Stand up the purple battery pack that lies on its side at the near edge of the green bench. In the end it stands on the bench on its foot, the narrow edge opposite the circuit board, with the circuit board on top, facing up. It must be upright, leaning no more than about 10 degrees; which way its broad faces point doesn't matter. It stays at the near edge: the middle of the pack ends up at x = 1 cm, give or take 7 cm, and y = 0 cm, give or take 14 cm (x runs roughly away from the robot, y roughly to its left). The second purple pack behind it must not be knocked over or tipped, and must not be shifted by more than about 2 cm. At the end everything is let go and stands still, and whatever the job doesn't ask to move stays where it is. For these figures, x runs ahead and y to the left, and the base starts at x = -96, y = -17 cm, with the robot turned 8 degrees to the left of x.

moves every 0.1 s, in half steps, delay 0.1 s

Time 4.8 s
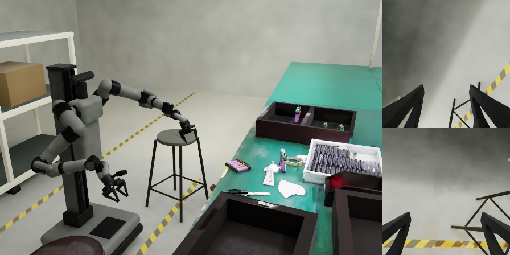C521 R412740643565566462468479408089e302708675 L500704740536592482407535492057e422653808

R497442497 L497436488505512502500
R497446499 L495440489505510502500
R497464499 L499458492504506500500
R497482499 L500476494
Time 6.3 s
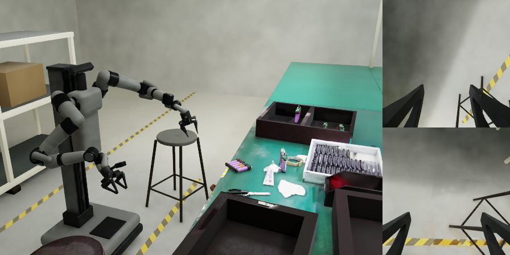C521 R411729643564566461468478408089e302697675 L501692738534593484406535500057e423639806

B517493500
B518493500
B518492500
B517492500
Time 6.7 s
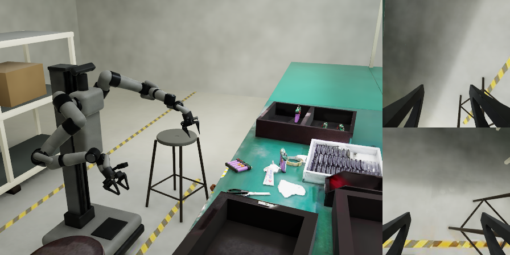C521 R414729640564566461468478408089e305697672 L504692736534593484406535500057e426639803

B517492500
B517492500
B518493500
B518493500
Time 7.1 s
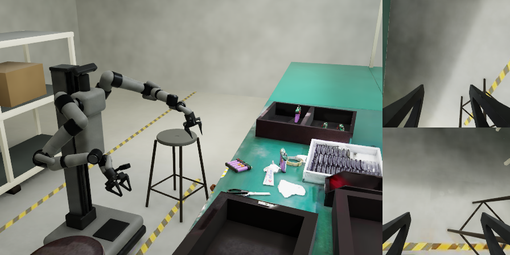C521 R418729637564566461468478408089e308697669 L507692732534593484406535500057e429639800

B518493500
B518492500
B517492500
B517492500
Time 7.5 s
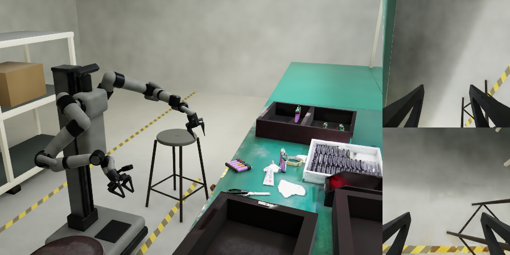C521 R421729634564566461468478408089e312697666 L511692729534593484406535500057e433639797

B517492500
B518492500
B518492500
B518492500
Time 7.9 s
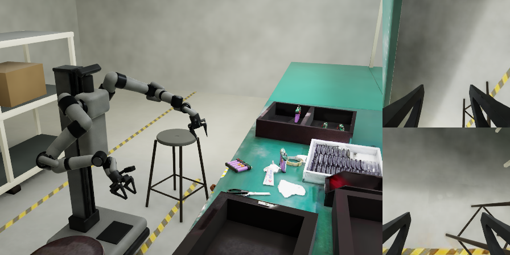C521 R425729630564566461468478408089e315697662 L514692726534593484406535500057e436639793

B518492500
B517493500
B517493500
B517493500
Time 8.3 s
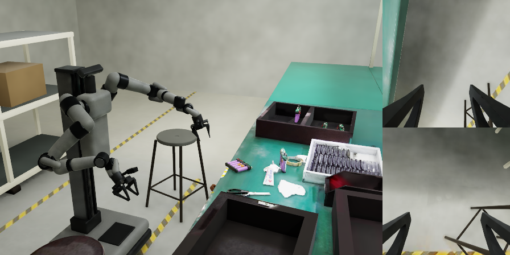C521 R428729627564566461468478408089e319697659 L518692722534593484406535500057e440639790

B518492500
B518492500
B518492500
B518492500
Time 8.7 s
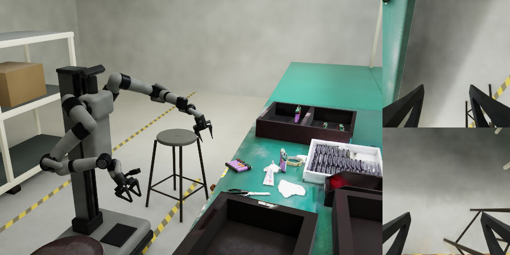C521 R432729624564566461468478408089e322697656 L521692719534593484406535500057e443639786

B517492500
B517492500
B517492500
B518493500
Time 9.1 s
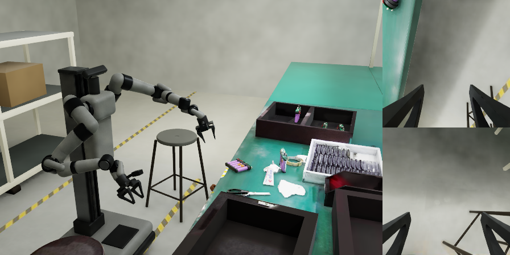C521 R435729620564566461468478408089e326697652 L525692715534593484406535500057e447639783

B518493500
B518493500
B518492499
B517492500
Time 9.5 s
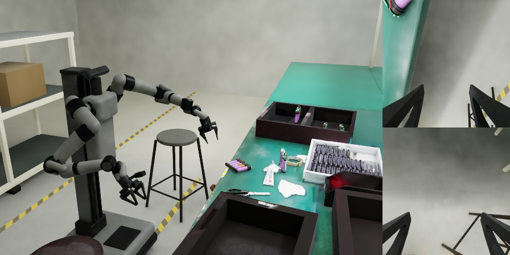C521 R439729617564566461468478408089e329697649 L528692712534593484406535500057e450639780

B517492500
B518492500
B518492500
B518492500
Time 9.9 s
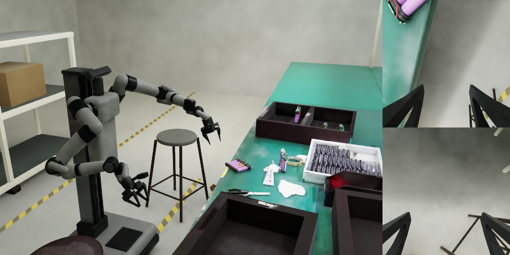C521 R442729614564566461468478408089e333697646 L532692709534593484406535500057e454639776

B518492500
B517493500
B517493500
B517493500
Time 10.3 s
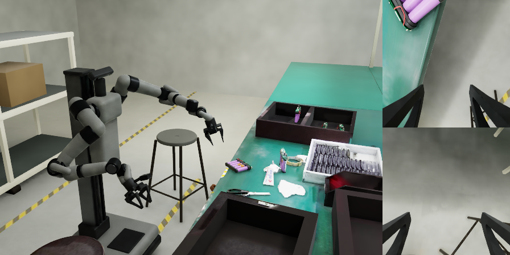C521 R446729610564566461468478408089e336697642 L535692705534593484406535500057e457639773

B518492500
B518492500
B518492500
B518492500
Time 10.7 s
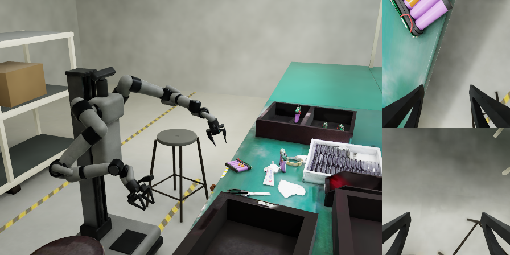C521 R449729607564566461468478408089e340697639 L539692702534593484406535500057e461639770

B517492500
B517492500
B517492500
B518493500
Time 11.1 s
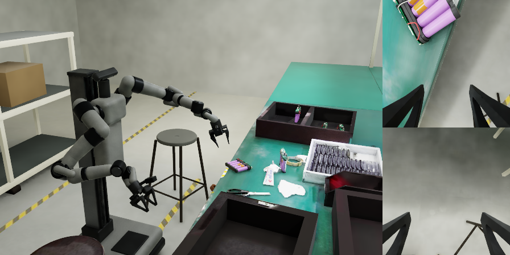C521 R453729603564566461468478408089e343697636 L542692699534593484406535500057e464639766

B518493500
B518493500
B518492500
B517492500
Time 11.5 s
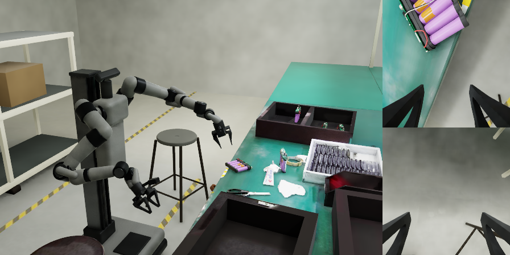C521 R457729600564566461468478408089e347697632 L546692695534593484406535500057e468639763

B517492500
B517492500
B518492500
B518492500
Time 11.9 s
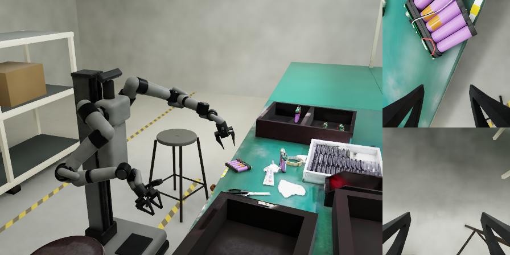C521 R460729597564566461468478408089e350697629 L549692692534593484406535500057e471639760

B518493500
B518493500
B517493500
B517492500
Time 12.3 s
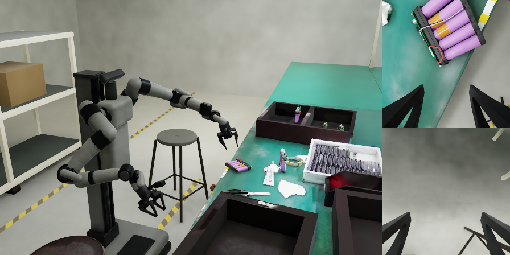C521 R464729593564566461468478408089e354697626 L553692689534593484406535500057e475639756

B517492500
B518492500
B518492500
B518492500
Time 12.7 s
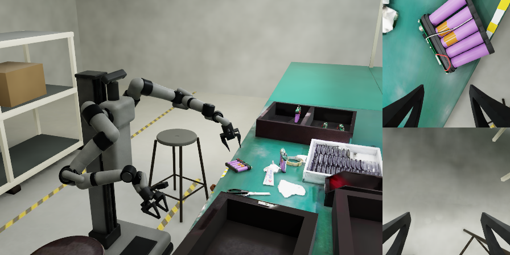C521 R467729590564566461468478408089e357697622 L556692685534593484406535500057e478639753

B518492500
B517492500
B513494500
B508496500
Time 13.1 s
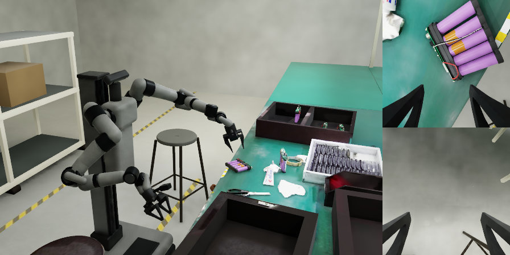C521 R470729587564566461468478408089e361697619 L560692682534593484406535500057e482639750

hold
hold
hold
hold
L504502490502510499460
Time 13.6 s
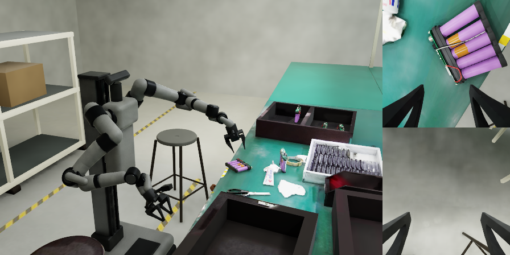C521 R471729586564566461468478408089e362697618 L561692681534593484406535500057e483639748

L509508479506518500460
L513514469511524500460
L516512459510528498479
L519506451509532496500
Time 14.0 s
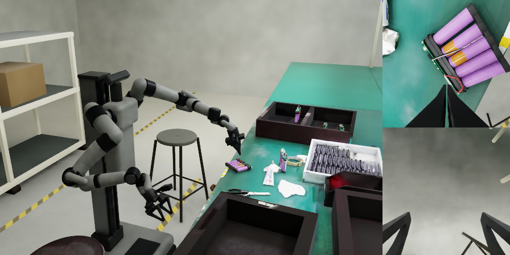C521 R471729586564566461468478408089e362697618 L562696677531594484407534514001e484640745

L517510456512532497500
L516514459513530499500
L517510456512530497500
L511502469506520498500
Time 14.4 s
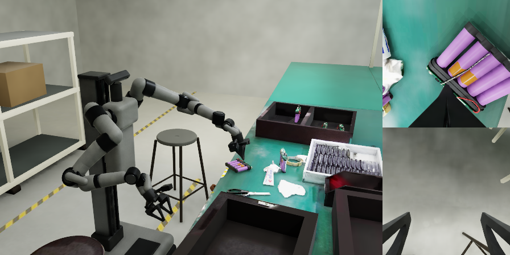C521 R471729586564566461468478408089e362697618 L566700669529595485413533538000e486641737

L508500473506516500500
L512502478508518499500
L513500475506516498500
L506496478502512499500
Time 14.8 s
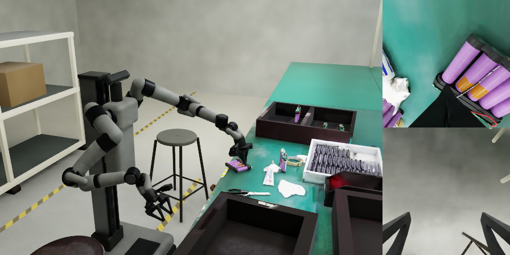C521 R471729586564566461467478408089e362697618 L567703664527595486419530551000e487642731

L507494486502508499500
L511494489504508498500
L510496487504510498500
L508494482504510498500
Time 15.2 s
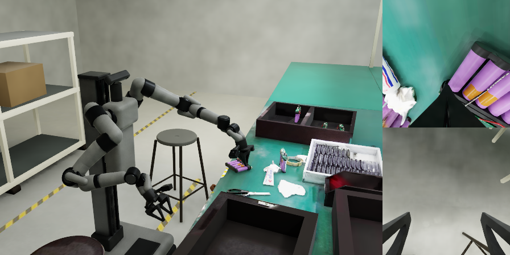C521 R471729586564566461467478408089e362697618 L569704661526596487423529557000e487642727

L507496484504510498500
L507494486504508498500
L506492493
L503490497
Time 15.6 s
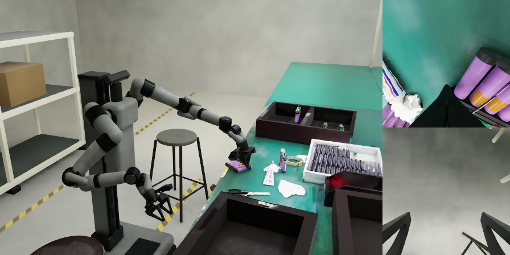C521 R471729586564566461467478408089e362697618 L569705658526596487427528563000e487642723

L504488498
L504490500
L504488500
L504490500
L503492501
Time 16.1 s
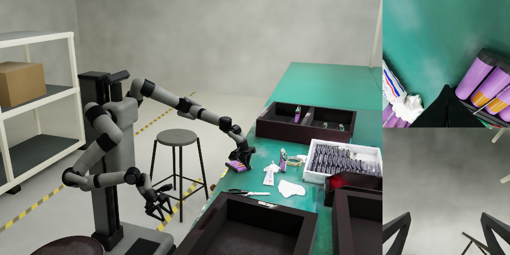C521 R471729586564566461467478408089e362697618 L569705658526596487427528563000e487642722

L503496501
hold
hold
hold
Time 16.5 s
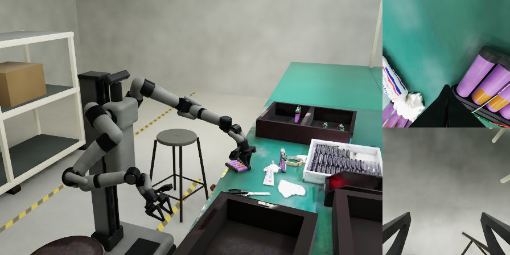C521 R471729586564566461467478408089e362697618 L570704658526596488427528563000e487642722

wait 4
L499506498
L501516497498498501500
L504528498
L504534498
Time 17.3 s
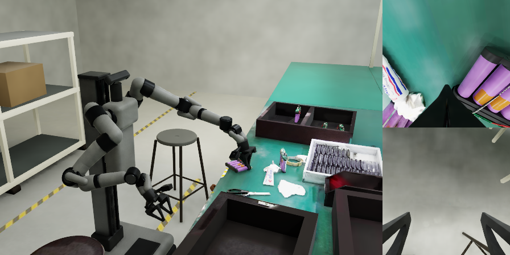C521 R471729586564566461467478408089e362697618 L570705658526596488427528562000e487642721

L501540497498496501500
L501538493
L500522496
L498514501
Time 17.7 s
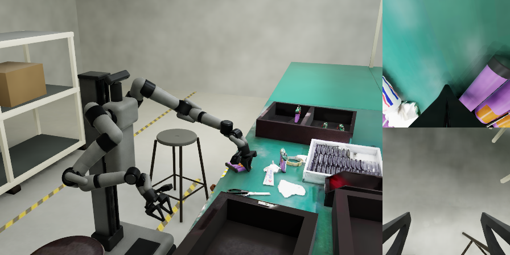C521 R471729586564566461467478408089e362697618 L571710657526596488426528561000e487644719

L496510506
L495512515
L494512526
L494514539
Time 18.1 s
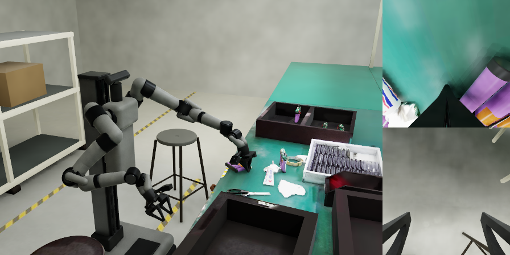C521 R471729586564566461467478408089e362697618 L571710658527596487427529562000e487645720

L496514547
L496514549
L493514551
L491516551
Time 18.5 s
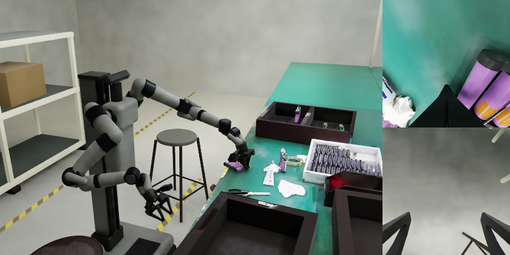C521 R471729586564566461467478408089e362697618 L569709662527595486428530562000e487644727

L488516550
L491518545
L490518539
L492518527
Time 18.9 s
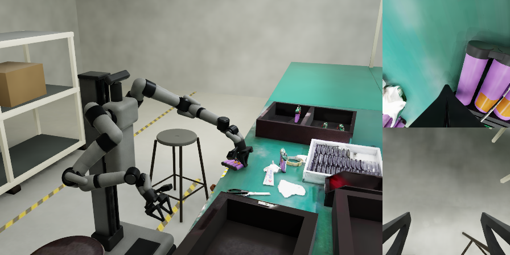C521 R471729586564566461467478408089e362697618 L568709668528595486428531562000e486643733

L491518525
L491518525
L491518530
L490518528
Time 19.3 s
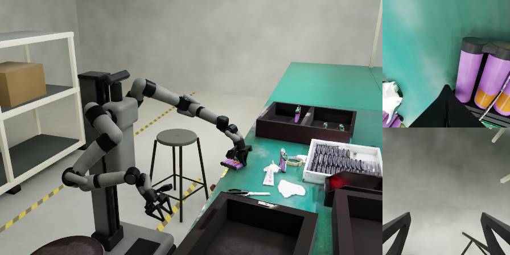C521 R471729586564566461467478408089e362697618 L568708670528595486428531562000e486643736

L490520528
L491520521
L492520518
L494522516
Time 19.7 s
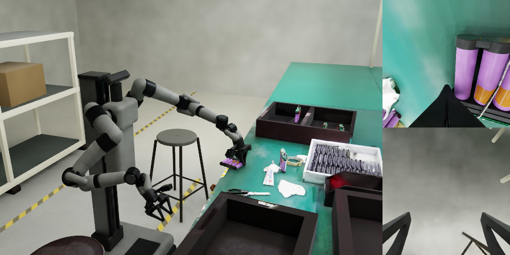C521 R471729586564566461467478408089e362697618 L567708672528595486428531562000e486642738

L493522514
L493522514
L493522514
L493520514
L493520514
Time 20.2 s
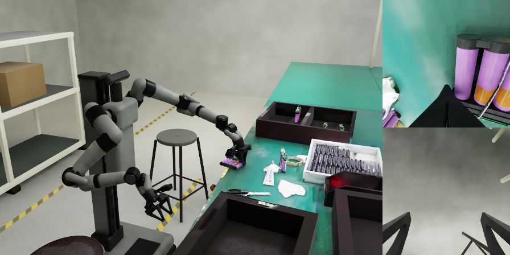C521 R471729586564566461467478408089e362697618 L567708672528595485428531561000e486642738

L493520514
L502512504
L508502492
L510484487
L510460483
